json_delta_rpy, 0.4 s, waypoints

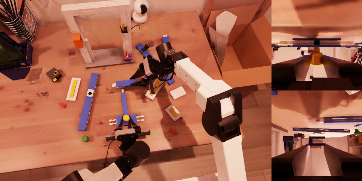R 491 -50 75, 0 86 -51, -100 1 2, 28. L 339 2 41, 94 -2 -33, 2 100 0, 26. Camera 152 -4 752, 40 -7 -91, -16 -99 0

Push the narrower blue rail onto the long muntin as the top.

{"right": {"position": {"x": 28.5, "y": 21.8, "z": -30.3}, "rotation": {"roll": 1.6, "pitch": -0.4, "yaw": 0.4}, "grip": 0.00}, "left": {"position": {"x": -4.1, "y": -0.5, "z": -14.5}, "rotation": {"roll": 1.4, "pitch": 2.7, "yaw": -1.8}, "grip": 0.00}}
